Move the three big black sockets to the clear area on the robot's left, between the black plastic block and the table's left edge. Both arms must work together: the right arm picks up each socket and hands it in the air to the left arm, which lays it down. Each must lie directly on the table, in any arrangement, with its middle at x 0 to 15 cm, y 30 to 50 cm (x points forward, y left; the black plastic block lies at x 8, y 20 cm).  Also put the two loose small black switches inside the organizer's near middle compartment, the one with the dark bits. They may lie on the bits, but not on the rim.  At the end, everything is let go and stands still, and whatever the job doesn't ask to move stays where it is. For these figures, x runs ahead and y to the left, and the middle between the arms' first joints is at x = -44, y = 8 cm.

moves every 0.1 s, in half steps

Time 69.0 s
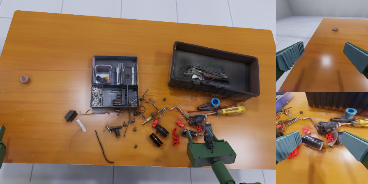C566 R581715300493563577600500510086e606703171 L377713299491537592599499510086e390706151

R500500500498492498463
R502504500496486496462 L496496500
R500502500491472493478 L498496500
R500502500487458489495
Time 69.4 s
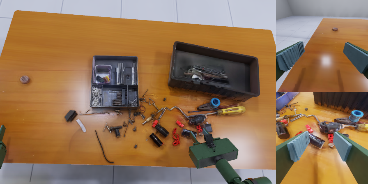C566 R580715300482567572596496527051e617701177 L377713299491537592599499510086e390706151

R502500502483446486500
R502500502481438484500
R502498504483436484500
R502498504483438484500
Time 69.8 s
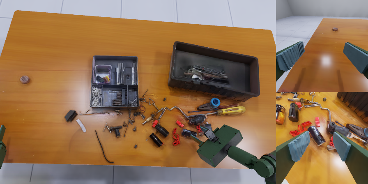C566 R579715299462579548571492570050e639692197 L377713299491537592599499510086e390706151

R502496504481438484500
R501496506481438484500
R501494508485444487500
R499494508487452487500
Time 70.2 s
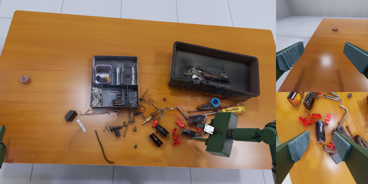C566 R579715299457589517532497595050e645686219 L377713299491537592599499510086e390706151

R499496506491468491500
R497498506494482497500
R498500504498494498500
R500502504
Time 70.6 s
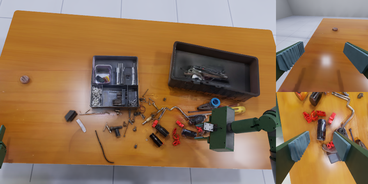C566 R580714299459591508520500598050e644684227 L377713299491537592599499510086e390706151

R500502504
hold
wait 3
R496518500500504502500
R492534497500510502500
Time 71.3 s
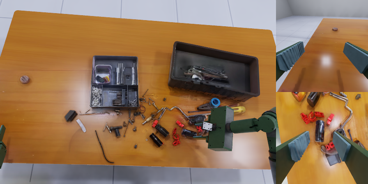C566 R579715300459590510521499598050e644685227 L377713299491537592599499510086e390706151

R492546497498508500500
R494552497
R498542498
R500530498
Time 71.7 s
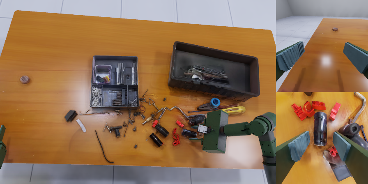C566 R578725300459591511525500597050e642688222 L377713299491537592599499510086e390706151

R500516500500500500460
R500504500500500500460
R500500500500500500468
R500500500500500500472
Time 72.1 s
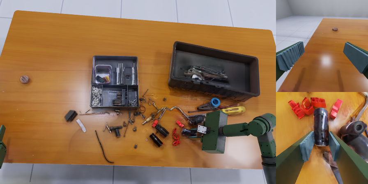C566 R578726300459591511525500597030e642688222 L377713299491537592599499510086e390706151

R500500500500500500472
R500500500500500500472
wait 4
R500486500 L512498501500506504472
R500472500 L524496502501510506472
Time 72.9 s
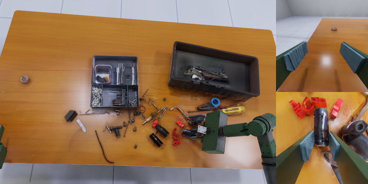C566 R578726299459591510524501597030e642688222 L379713300493537593600500508066e387705151

R492444501 L552490501503522512487
R482418502 L576484501504532520500
R447432505512496499490 L594482501504538526500
R413454508522492498490 L606480502503544528500
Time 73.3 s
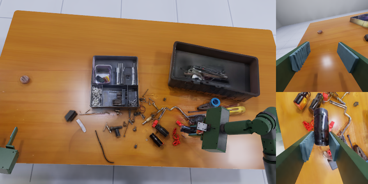C566 R570712300460591515523495597030e638688230 L396710300511535593597517482059e376704152

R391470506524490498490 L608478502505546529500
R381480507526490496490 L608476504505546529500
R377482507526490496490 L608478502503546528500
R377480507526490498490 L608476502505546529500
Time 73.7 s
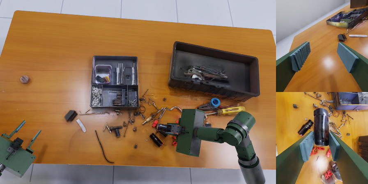C566 R545708301461587529516475596029e624693237 L421705300535537586579537452059e357701167

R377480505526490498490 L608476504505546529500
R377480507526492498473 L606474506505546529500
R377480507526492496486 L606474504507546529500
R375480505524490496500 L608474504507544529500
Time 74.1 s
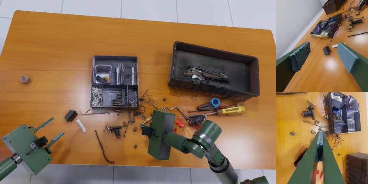C566 R519704303461581543509456590000e608697244 L445700299555543572548554431059e346697193

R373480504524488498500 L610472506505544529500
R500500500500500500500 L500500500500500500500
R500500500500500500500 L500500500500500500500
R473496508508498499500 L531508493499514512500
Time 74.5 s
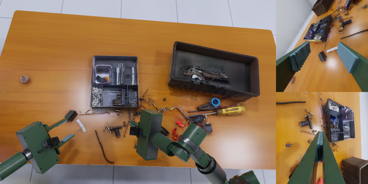C566 R509702304460578547506451587000e600698247 L453700299559548565534557426059e345694206

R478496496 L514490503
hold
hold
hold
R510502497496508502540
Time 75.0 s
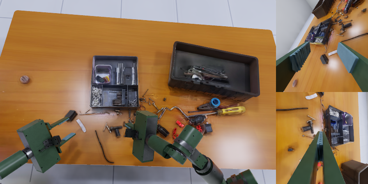C566 R508702303459578548506450587007e598698247 L454699299560548564533558426059e345693209

R521504492492514503540
R542510484481526508529
R561516475473540512509
R577518471469550513500
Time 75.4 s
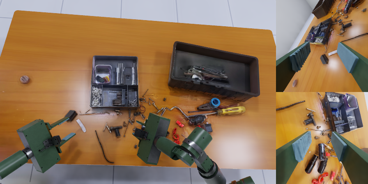C566 R518704299465583544531466589043e599701241 L454699299560548564533558426059e345693209

R586522464464554515500
R580524465462556517500
R571524470462556517500
R558524477473540512500
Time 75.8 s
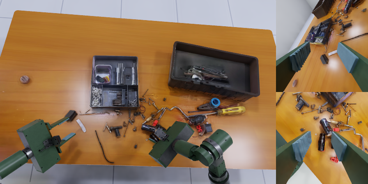C566 R535709293471590534568494573043e599704231 L454699299560548564533558426059e345693209

R550528479481524506500
R530528485492510503500
R513528493
R504516498e517500490
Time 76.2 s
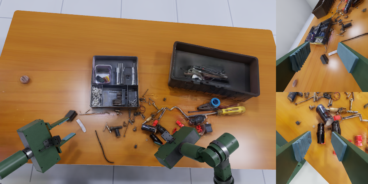C566 R541714291471591531573500568043e602706224 L454699299560548564533558426059e345693209

R502504500e512498503
hold
hold
hold
R500516498500506500500
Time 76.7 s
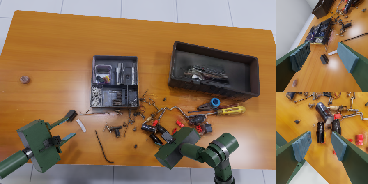C566 R541715291471590532574500568043e603706223 L454699299560548564533558426059e345693209

R498534498500512500500
R496544496500512500500
R497548494500510500500
R498540496
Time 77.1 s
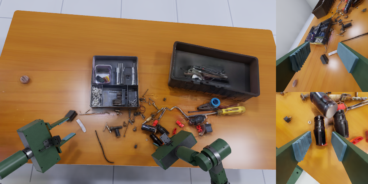C566 R541723291474590534579499562043e604707217 L454699299560548564533558426059e345693209

R500532498
R500516498498500500460
R500504498498500500460
R500500500500500500473
